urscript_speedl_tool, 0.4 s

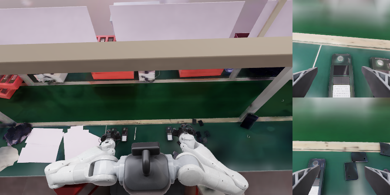R 229 1248 523, -3 71 70, 100 0 4, 71. L -295 1292 514, -9 68 73, 99 0 13, 71. Camera 1354, -2 84 55, 100 2 0

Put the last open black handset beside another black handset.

speedl(in_tool([0.000, 0.000, 0.000, 0.00, 0.00, 0.00]), a=5) # right
rq_move(26) # right
speedl(in_tool([0.063, 0.002, -0.058, 0.00, 0.00, 0.00]), a=5) # left
rq_move(25) # left
